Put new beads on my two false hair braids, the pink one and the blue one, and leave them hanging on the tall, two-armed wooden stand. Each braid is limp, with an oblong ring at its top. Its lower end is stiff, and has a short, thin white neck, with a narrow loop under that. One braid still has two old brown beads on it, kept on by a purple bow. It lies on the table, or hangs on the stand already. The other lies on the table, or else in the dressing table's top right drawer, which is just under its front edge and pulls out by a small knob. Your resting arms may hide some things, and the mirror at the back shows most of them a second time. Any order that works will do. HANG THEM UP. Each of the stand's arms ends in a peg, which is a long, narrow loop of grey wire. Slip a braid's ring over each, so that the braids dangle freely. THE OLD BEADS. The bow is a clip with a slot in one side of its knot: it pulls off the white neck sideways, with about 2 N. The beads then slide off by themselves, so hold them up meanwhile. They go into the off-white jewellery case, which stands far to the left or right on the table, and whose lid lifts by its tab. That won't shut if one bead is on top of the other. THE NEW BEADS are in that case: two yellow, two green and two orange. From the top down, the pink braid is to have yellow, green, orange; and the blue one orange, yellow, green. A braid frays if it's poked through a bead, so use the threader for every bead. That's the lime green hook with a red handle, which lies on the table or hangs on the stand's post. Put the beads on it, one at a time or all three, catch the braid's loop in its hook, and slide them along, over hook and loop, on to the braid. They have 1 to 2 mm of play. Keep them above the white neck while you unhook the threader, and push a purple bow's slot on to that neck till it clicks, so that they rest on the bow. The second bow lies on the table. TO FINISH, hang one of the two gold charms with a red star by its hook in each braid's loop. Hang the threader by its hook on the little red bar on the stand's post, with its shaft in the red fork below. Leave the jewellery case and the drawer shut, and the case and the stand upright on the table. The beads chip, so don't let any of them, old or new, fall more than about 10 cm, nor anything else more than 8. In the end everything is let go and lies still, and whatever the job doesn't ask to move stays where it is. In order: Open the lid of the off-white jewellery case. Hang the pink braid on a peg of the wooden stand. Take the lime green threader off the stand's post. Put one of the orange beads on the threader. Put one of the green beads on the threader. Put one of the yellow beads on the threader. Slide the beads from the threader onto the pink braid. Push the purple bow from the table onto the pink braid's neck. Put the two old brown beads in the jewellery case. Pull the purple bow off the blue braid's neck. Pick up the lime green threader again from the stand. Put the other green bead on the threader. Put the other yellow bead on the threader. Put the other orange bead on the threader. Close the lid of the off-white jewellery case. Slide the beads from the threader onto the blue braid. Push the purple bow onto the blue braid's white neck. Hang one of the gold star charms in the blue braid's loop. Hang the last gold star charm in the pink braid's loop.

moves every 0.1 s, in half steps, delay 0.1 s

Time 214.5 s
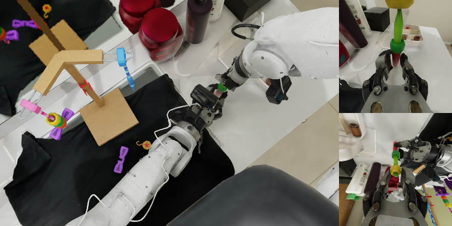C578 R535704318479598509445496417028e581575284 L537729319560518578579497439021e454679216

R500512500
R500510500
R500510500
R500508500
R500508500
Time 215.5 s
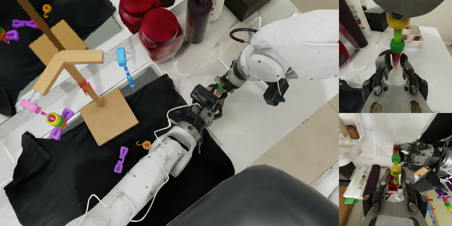C578 R535708318480598508445496417028e580578288 L537729319560518578579497439021e454679216

R499508502
R499508502
R499506502
hold
hold
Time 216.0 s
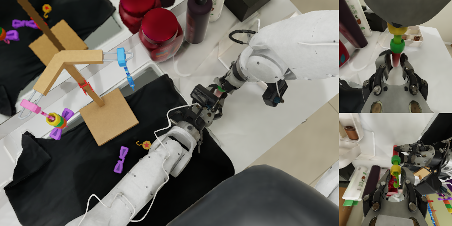C578 R535710318480598508445496417028e579579289 L537729319560518578579497439021e454679216

hold
hold
R499500502502498501514
R499500502502498501506
hold
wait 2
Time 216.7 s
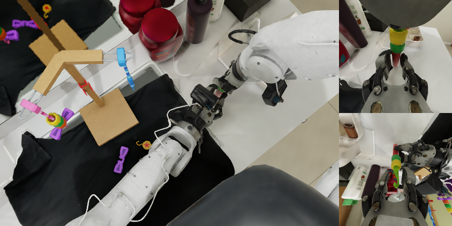C578 R535710319479597509446496416034e579579289 L537729319560518578579497439021e454679216

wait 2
R502488497
R502476497
R500474500
R500474500
R501472498
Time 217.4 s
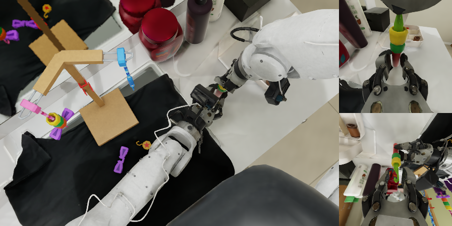C578 R535706318479597509446496416034e581577286 L537729319560518578579497439021e454679216

R500468500
R499468502
R499468502
R500468500
R500476500
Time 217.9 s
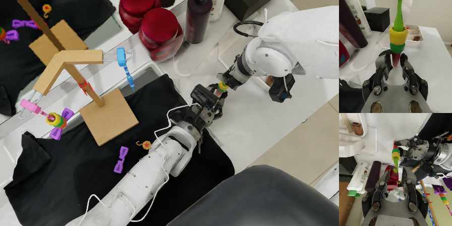C578 R536699318479597509446496416034e584573281 L537729319560518578579497439021e454679216

R500476500
R501472498
R499474502
R499486502
R499494502
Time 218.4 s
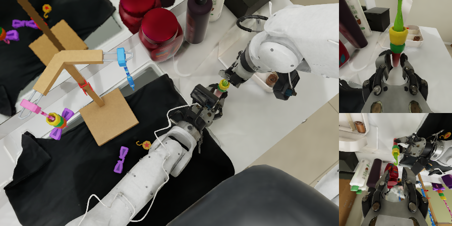C578 R536693318479597509446496416034e587571276 L537729319560518578579497439021e454679216

hold
hold
R508500509500502500500e506502502
R537504534497506500500e526512512
R579514561496510502500e555526526
R624532571493516500500e576540531
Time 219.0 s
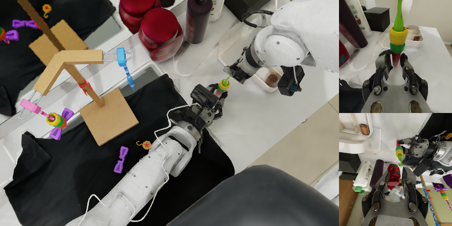C578 R541694322479598508445495417034e590573278 L537729319560518578579497439021e454679216

R659556554487518498500e587552534
R676576527482516494500e586560531
R673584498478512489500e575562526
R641576480481508489500e559554518
R589550481488506493500e537534510
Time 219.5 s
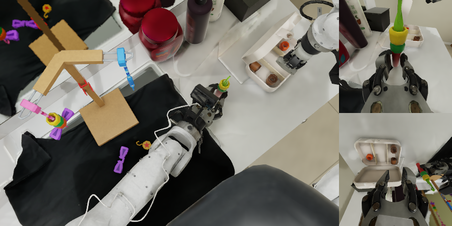C578 R581710330486599496436488424034e609585285 L537729319560518578579497439021e454679216

R534520490494504498500e515514503
R507504500
hold
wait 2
R500508520505500504500e512512504
R500530567518502509500e535546513
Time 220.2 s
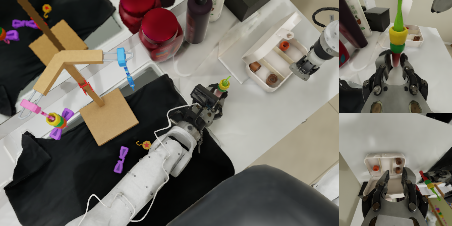C578 R589715328488599493434486426034e614591287 L537729319560518578579497439021e454679216

R504554617534508515500e559582521
R508566635539512518500e565606520
R511566617534512515500e555606516
R508546578523510509500e533576509
R501518533509504504500e513534502
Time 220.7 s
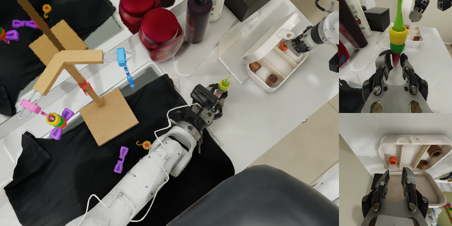C578 R592729355478595520430499429034e625609291 L537729319560518578579497439021e454679216

R499500512
R498496503
R499498502
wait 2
R496508502
R494516501
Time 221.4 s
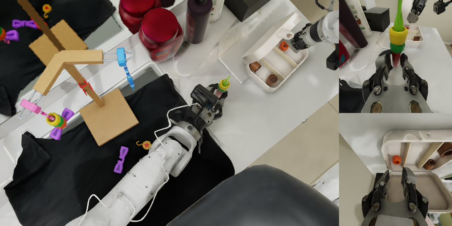C578 R592730358477595523429500429034e627613291 L537729319560518578579497439021e454679216

R497518500
R500518500e479494519
R499516502e473488523
R504518498
R501516498
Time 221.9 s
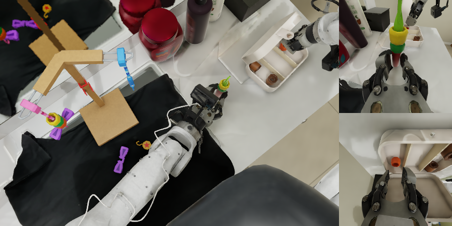C578 R590734358477594523429500429034e624614294 L537729319560518578579497439021e454679216

R500512500e481496516
R500512500e473490520
R506512499
R503512500
R500510500
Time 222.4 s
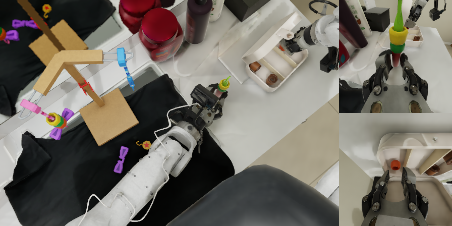C578 R590736358477595523429500429034e621614297 L537729319560518578579497439021e454679216

R500510500e471490519
R502510501e463486523
R506510499
R502512497
R500510500
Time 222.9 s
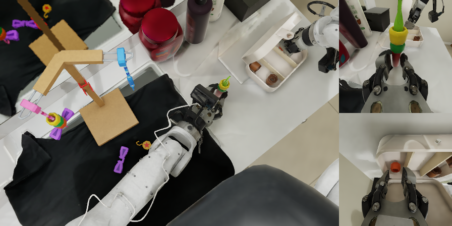C578 R590738358477595523429500429034e617613300 L537729319560518578579497439021e454679216

R500510500e474496515
R501512498e469494519
R501510496
R501506496498500499467
R501504496499502502467
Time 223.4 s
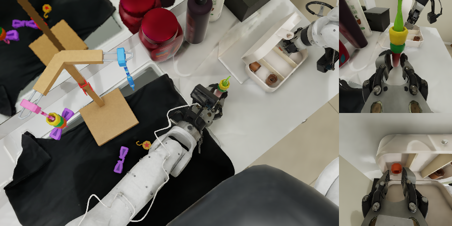C578 R590740359477594523429500429030e613613302 L537729319560518578579497439021e454679216

R501504496499502502475
R501504496500500500475
R501502496500500500475
R500500500
hold
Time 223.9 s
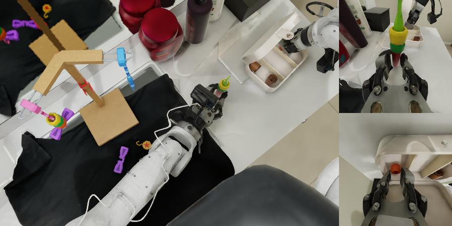C578 R590740359477594524429500430026e613613302 L537729319560518578579497439021e454679216

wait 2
R501490498
R502482497
R502472497
R502470497e477466498
R502468497e474464498
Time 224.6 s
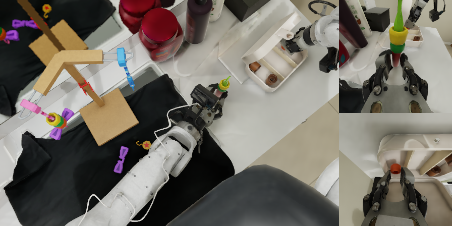C578 R590736358477594523429500430026e612609301 L537729319560518578579497439021e454679216

R506470495
R505482496
R500482500
R501480496
R501484498
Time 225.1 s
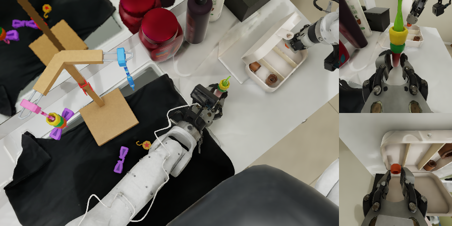C578 R591731357477595523429500430026e609604301 L537729319560518578579497439021e454679216

R502494501e489492502
R499498502e490496503
hold
hold
hold
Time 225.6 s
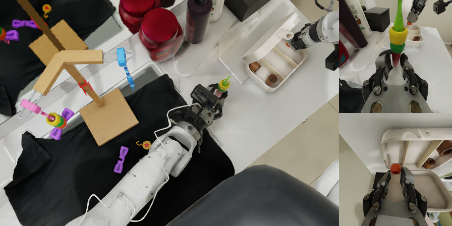C578 R591729357477594523429500430026e608602300 L537729319560518578579497439021e454679216

R500492490
R501486481
R500486483
R500486483502498501490
R500484480
R501482478
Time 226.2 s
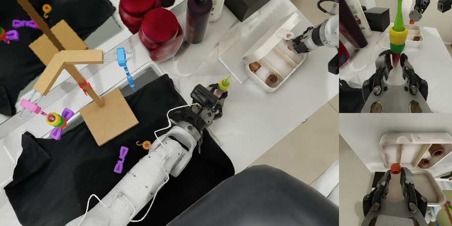C578 R591726352476594523430500429026e606598298 L537729319560518578579497439021e454679216

R499480477e482474491
R500484480e480476493
R498484479500498500490
R498484476
R494480478
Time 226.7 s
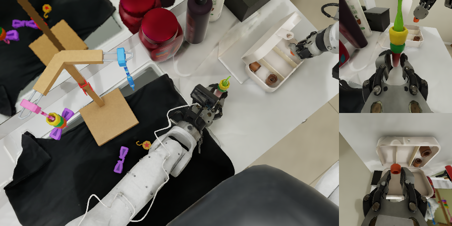C578 R591723347476594523430500429026e604593296 L537729319560518578579497439021e454679216

R494480478500498500490
R494484481
R491484481500498500490
R489482482500496500490e479480492
R486480482e477478491
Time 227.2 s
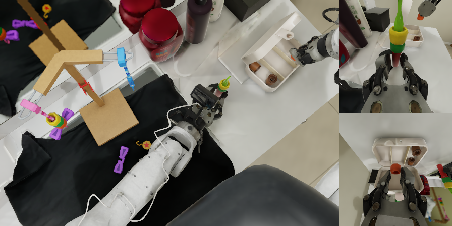C578 R590719342476594523431500427026e602588292 L537729319560518578579497439021e454679216

R488484479
R489486482
R485484487502498501490
R483482485
R483482483
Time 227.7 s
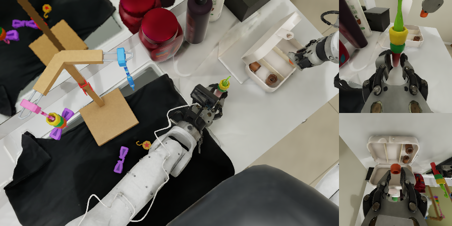C578 R586715337475594522433499426026e598583290 L537729319560518578579497439021e454679216

R483482483502498501490
R485484487
R484484488e480484490
R481484486500498500490e477484488
R479486482
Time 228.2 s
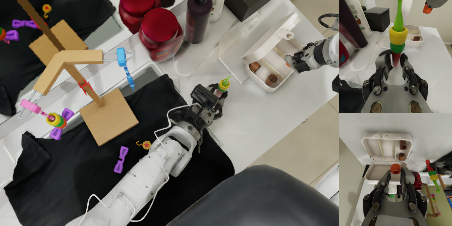C578 R582711334474594523433500425026e595579286 L537729319560518578579497439021e454679216

R479484482500496500490
R482484487
R482484487
R479484487502498501490
R476484485
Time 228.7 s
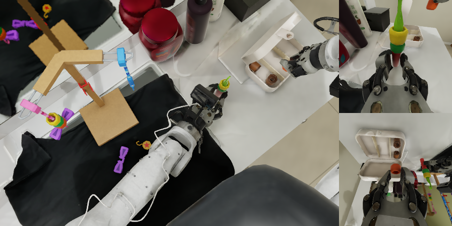C578 R578707329474594522435500424026e592576282 L537729319560518578579497439021e454679216

R478484486502496501490
R479486487
R479484487
R478484486499498502490
R478484486
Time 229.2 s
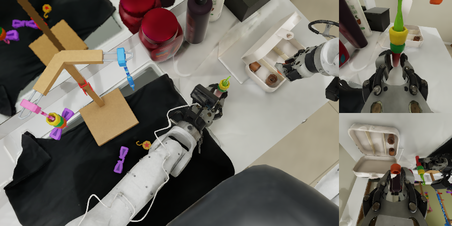C578 R573704326473594521437499423026e590573278 L537729319560518578579497439021e454679216

R476484485502496501490
R479486487
R480486490
R478484489
R475482487500496500490
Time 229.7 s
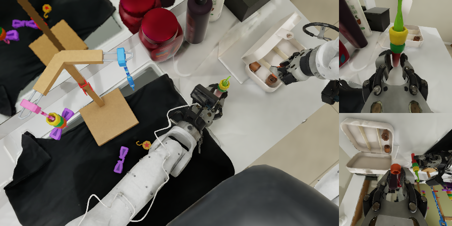C578 R568700323472594521438499422026e588570274 L537729319560518578579497439021e454679216

R475484487
R478486489
R478486489
R477486488502496501490
R474486488
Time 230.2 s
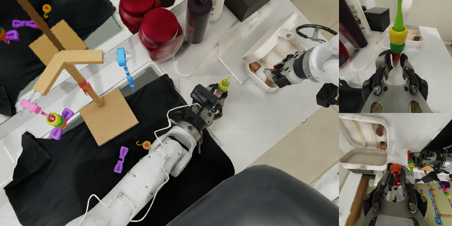C578 R563697320472594520439499421026e586568269 L537729319560518578579497439021e454679216

R474484488
R478486489499498502490
R477488491499496502490
R474488491
R473486490
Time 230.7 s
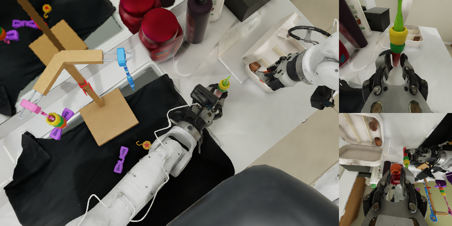C578 R557694317471594520441499419026e584566265 L537729319560518578579497439021e454679216

R473486490502496501490
R476488492
R475490494
R472492497500496500490
R471492499
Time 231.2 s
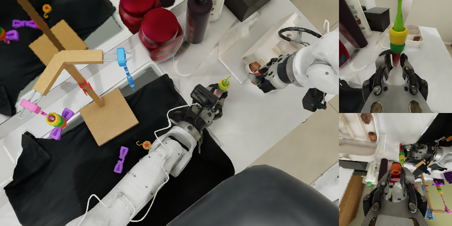C578 R551691315470594519442498418026e582565261 L537729319560518578579497439021e454679216

R473492500
R476492499
R478496503e502502504
R480498507502498501490e503502510
R480500507
